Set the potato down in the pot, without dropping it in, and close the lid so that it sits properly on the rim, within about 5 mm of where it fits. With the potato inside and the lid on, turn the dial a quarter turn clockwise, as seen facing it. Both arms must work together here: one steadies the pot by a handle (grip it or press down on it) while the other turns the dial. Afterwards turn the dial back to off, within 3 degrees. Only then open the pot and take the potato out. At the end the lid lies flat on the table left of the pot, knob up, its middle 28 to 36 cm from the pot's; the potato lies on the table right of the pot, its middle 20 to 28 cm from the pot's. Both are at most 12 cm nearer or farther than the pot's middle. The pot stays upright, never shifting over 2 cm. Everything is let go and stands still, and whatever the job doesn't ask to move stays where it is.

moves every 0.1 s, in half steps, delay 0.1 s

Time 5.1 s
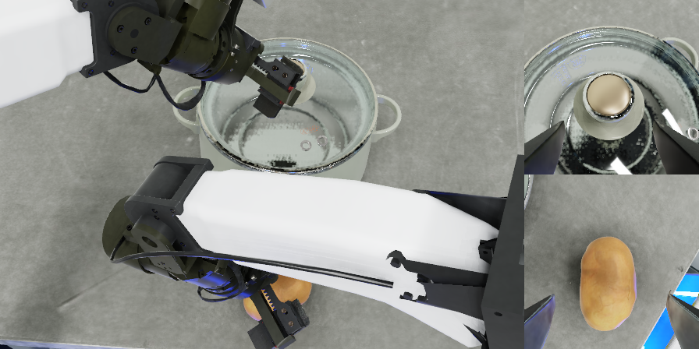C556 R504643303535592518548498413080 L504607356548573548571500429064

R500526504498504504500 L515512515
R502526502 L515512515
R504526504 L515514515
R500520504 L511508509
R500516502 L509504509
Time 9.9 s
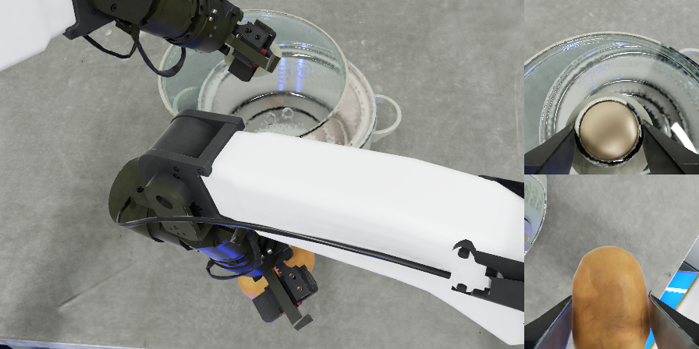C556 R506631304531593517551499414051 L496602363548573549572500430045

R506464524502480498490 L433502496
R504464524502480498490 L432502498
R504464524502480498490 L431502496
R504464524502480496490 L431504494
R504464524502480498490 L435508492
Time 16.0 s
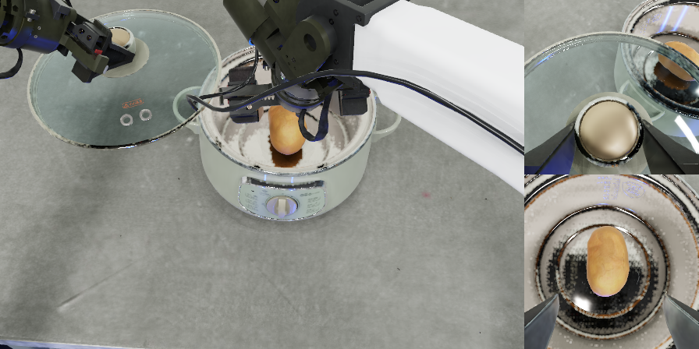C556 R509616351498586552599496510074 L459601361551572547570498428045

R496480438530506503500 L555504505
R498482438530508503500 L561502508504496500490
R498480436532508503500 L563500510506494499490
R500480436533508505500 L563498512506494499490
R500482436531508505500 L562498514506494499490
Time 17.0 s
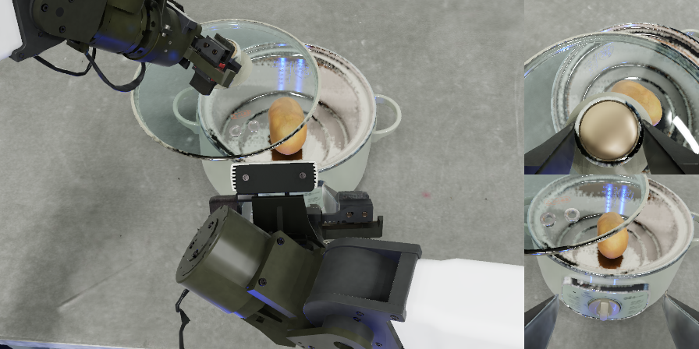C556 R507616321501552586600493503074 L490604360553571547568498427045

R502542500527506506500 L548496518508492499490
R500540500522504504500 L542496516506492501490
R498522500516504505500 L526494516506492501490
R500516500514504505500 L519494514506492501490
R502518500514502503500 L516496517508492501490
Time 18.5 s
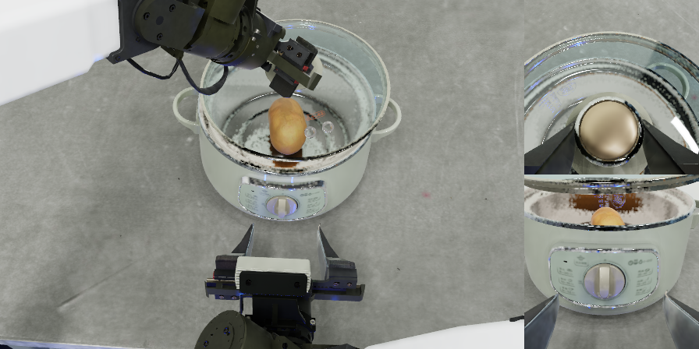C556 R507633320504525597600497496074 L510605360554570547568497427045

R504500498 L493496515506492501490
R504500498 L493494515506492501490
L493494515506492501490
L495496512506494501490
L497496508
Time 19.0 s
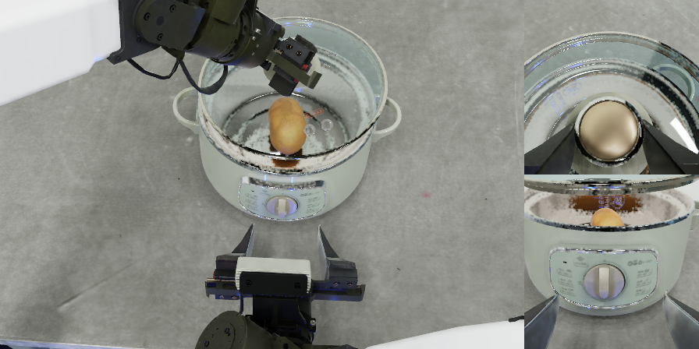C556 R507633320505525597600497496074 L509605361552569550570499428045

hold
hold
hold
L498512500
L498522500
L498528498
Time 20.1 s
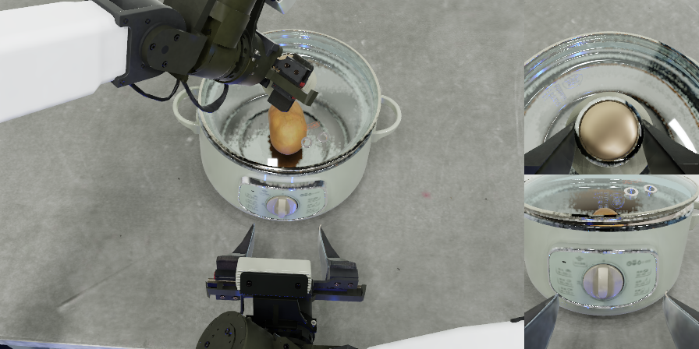C556 R507633320505525597600497496074 L509611361552569551570500429045

L489502491
L487504489
L491510495496500504490
L494516497491500509490
L494516497491500509490
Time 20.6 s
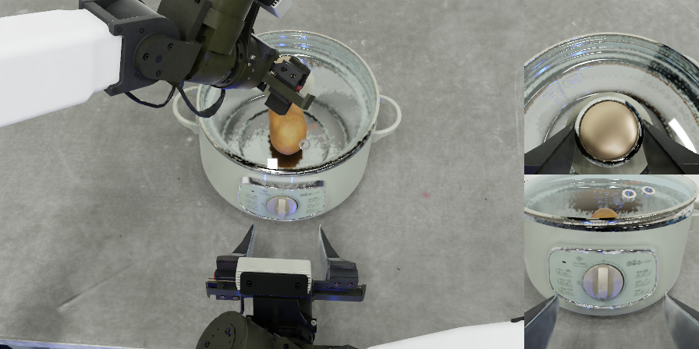C556 R507633320505525597600497496074 L508611361552568552571500429045

L496518498489500509490
L498518500489500511490
L496516500491500509490
L496510498495500507490
L494506497
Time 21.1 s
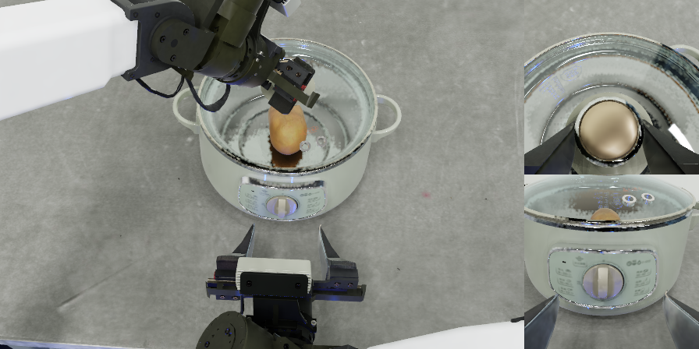C556 R507633320505525597600497496074 L509613361549573548571500429045

L494504497
L496504496
L496504496
L496506496
L496506496
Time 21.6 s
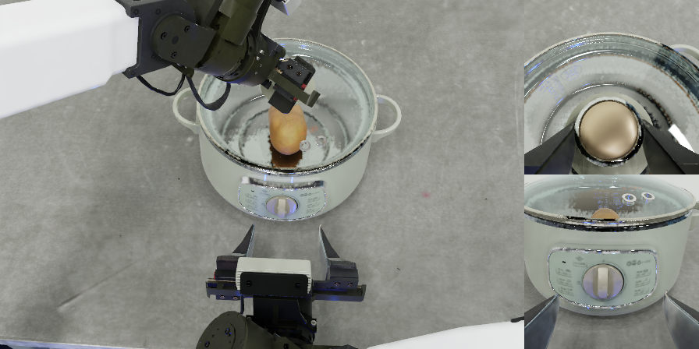C556 R507633320505525597600497496074 L509613361548573548571500429045

L496506496498500502519
L496506496498500502519
L496506498498500502517
L496514496
L496516496
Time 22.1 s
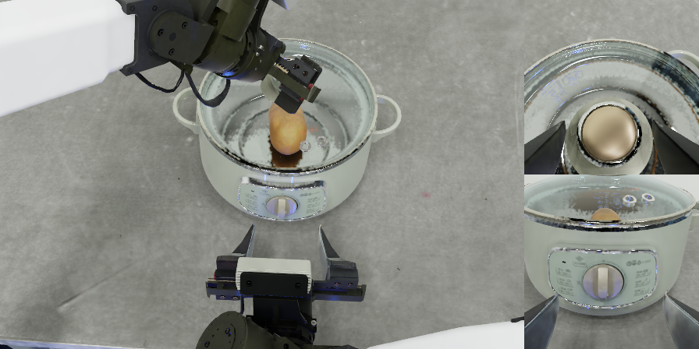C556 R507633320505525597600497496074 L509612362549572549571500429063

L496516496
L498514496
L498508498
L500504498
hold
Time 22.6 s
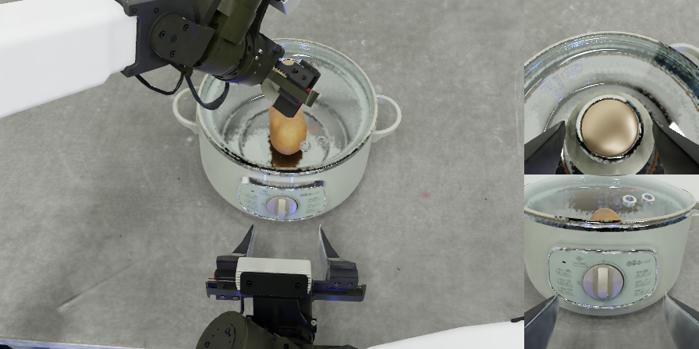C556 R507633320505525597600497496074 L508613361548574548571500429063

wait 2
L487482487
L474464476
L453460472496492498500
L442466477492486497500
L428494486484476497500
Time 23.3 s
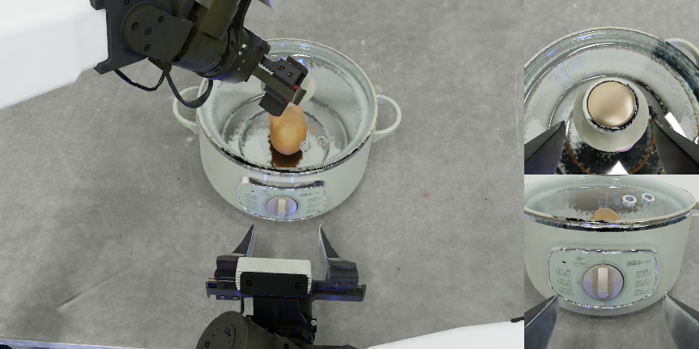C556 R507633320505525597600497496074 L503608357547574548572499430063

L423508493480470496500
L423516497478466496500
L424514499477466494500
L425514497477466494500
L427514497477466494500
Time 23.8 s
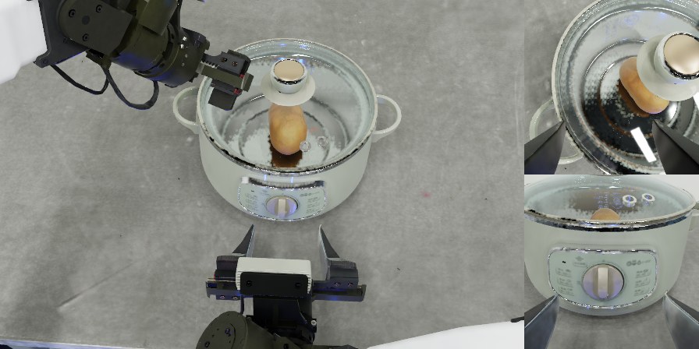C556 R507633320505525597600497496074 L485611356537581546586489451063

L431512496480468496500
L433512496482470496500
L439510495482472496500
L445510495484476495500
L465504495490484497500
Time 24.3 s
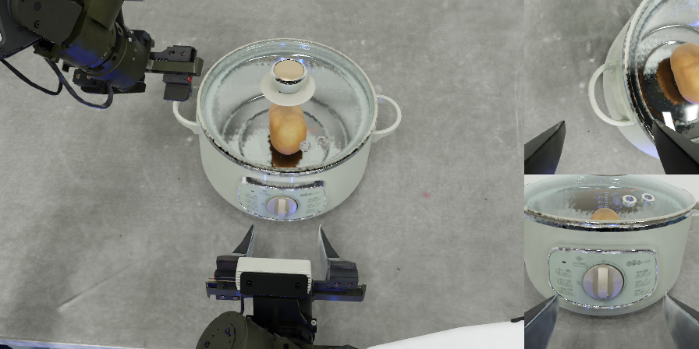C556 R507633320505525597600497496074 L469614356528587541595481475063

L472502497492486497500
L472502497492486497500
L468502497492486497500
L480500496494490499500
L486500497496492498500
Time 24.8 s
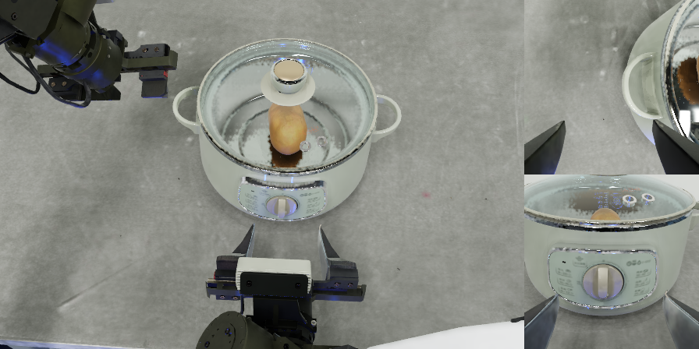C556 R507633320505525597600497496074 L462616356525589537597478487063

L486500497496494498500
L482500500496492498500
L482500498496492498500
L484500497496492498500
L488500497496494498500
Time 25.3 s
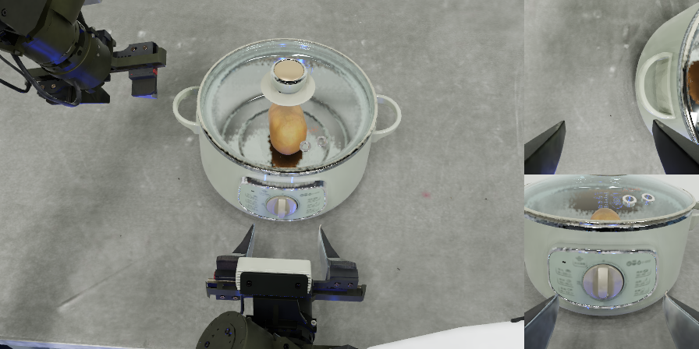C556 R507633320505525597600497496074 L459617356523590536597478493063

L492498497
L496496498
L498496498
L500496498
L500496500
L500496500
L500496500
L500496500
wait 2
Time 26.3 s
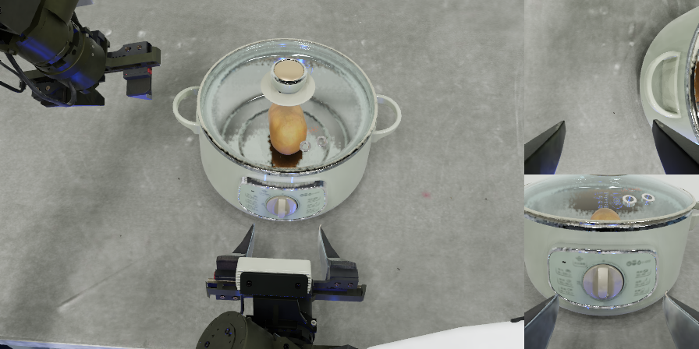C556 R507633320505525597600497496074 L457617356523591534597477495063

hold
hold
R498502504502500502460 L510504503500500500461
R497506508504500502460 L523510508500500500461
R495508512506500501469 L533516511500500500474
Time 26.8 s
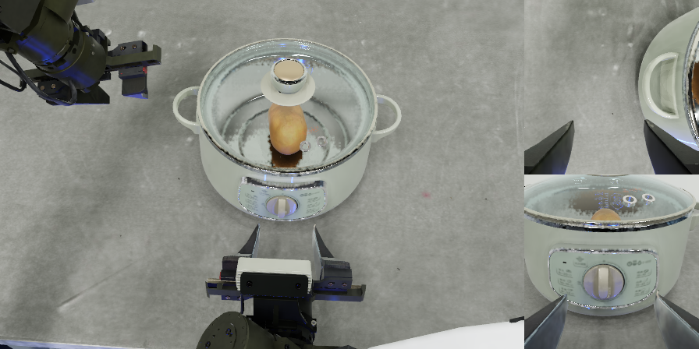C556 R507633320504525597600497496052 L458617356524591535597477495041

R495508514508500499488 L533520513500500500493
R495506514508500499500 L532518515
R495506514508500501500 L530516515
R495506516506502501500 L528518516
R495504516506502501500 L526520516
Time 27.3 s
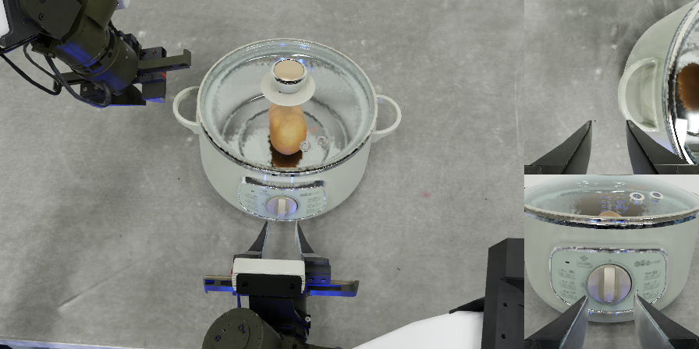C556 R506635323504519598600497496031 L466621358525591534597476495024

R497502514506500501500 L522524516
R501502512 L515524515
R499502510504500502500 L511524513
R497502506 L507518509
R499502506 L505518506
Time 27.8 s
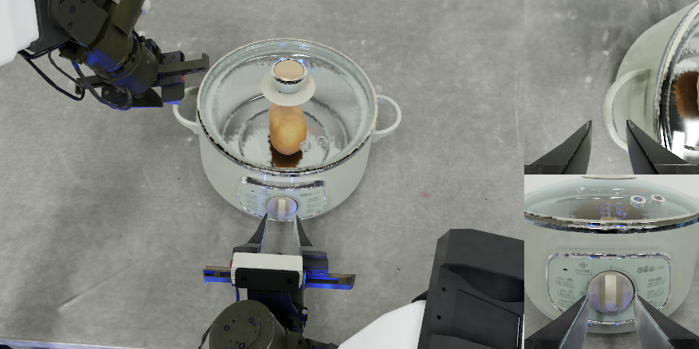C556 R506635326505516599600497495031 L470625361525591534597476495024

R499502506502498500500 L503520506
R499504506 L503522506
R497504506502498500500 L503522506
R497504506 L505520506
R498504504 L502516504
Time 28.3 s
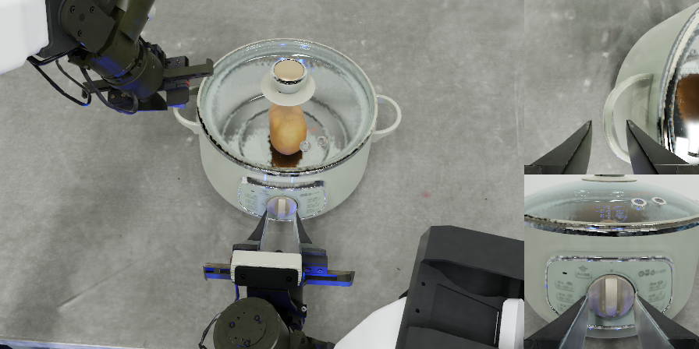C556 R506635327506514599600497495031 L471628362525591534597475495024

R498504502 L500510502
R498504502 L500508502
R498504500 L498508502
R498504500 L498508502
R498504500 L498506502
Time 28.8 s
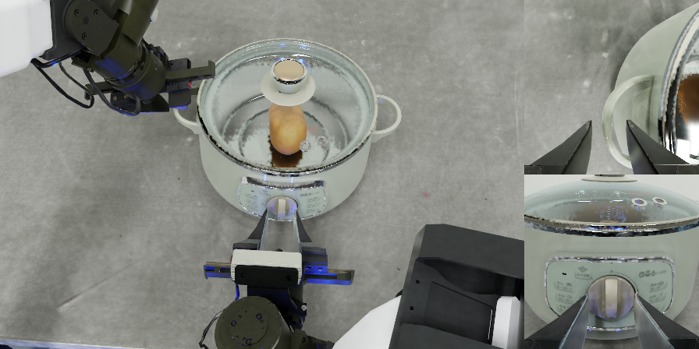C556 R506635327505514599600497495031 L471628362525591534597476495024

L500506500
L500504500
hold
hold
hold
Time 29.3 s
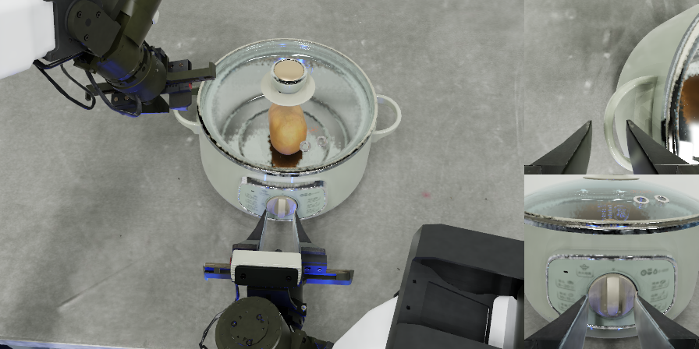C556 R506636327505514599600497496031 L471629362524591534597476495024

hold
R500500500502500500469 L500500500500502500476
R500500500502500500469 L500500500500502500476
R500498500500500500482 L500500500500500500488
R498498500500500500490 L498500498500500500491
R498500500500498500490 L498500498500500500491
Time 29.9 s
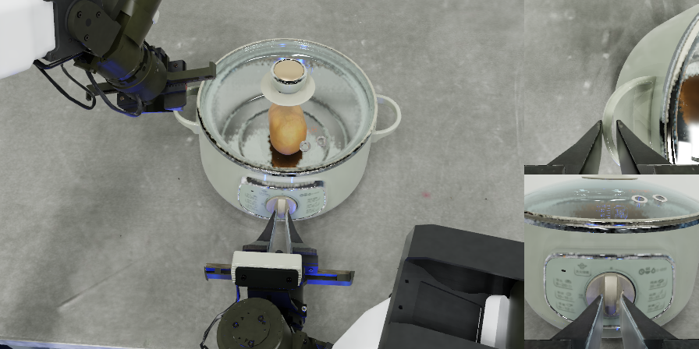C556 R506636327505513599600497495011 L471629363524591534597476495010

R498498500500498500490 L498502498500500500491
L498502498
L500500498
L500500498
hold
R498498500501504538490
R498498500505510574490
